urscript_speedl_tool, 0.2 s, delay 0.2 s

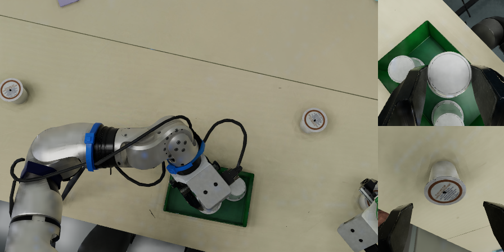R 354 768 46, 25 95 20, -61 0 79, 73. L 37 754 50, 38 77 -51, -80 -1 -61, 39. Camera 846, 0 97 24, 100 0 0

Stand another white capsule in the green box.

speedl(in_tool([0.004, -0.002, 0.044, 0.00, 0.00, 0.00]), a=5) # right
rq_move(22) # right
speedl(in_tool([-0.043, 0.005, 0.053, 0.00, 0.00, 0.00]), a=5) # left
rq_move(165) # left
